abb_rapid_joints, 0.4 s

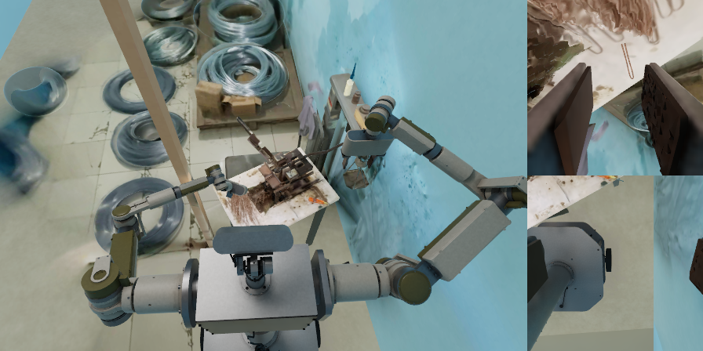R joints 29 39 -103 -68 -107 -125, 429 -380 502, 2 0 -100, -1 -100 0, 84. L joints 24 76 -73 137 -58 -46, 602 88 100, 51 -14 -85, 40 91 9, 27. Camera -177 -5 1393, 54 -3 -84, -5 -100 0
T_ROB_R: MoveAbsJ [28.8,38.6,-102.5,-68.0,-107.0,-124.8], vmax, fine, tool0;
T_ROB_R: g_MoveTo 84.0;
T_ROB_L: MoveAbsJ [23.6,75.6,-72.5,137.0,-57.5,-46.1], vmax, fine, tool0;
T_ROB_L: g_MoveTo 26.9;

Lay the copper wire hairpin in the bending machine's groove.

T_ROB_L: MoveAbsJ [25.1,80.8,-60.4,137.6,-51.6,-53.6], vmax, fine, tool0;
T_ROB_L: g_MoveTo 25.7;
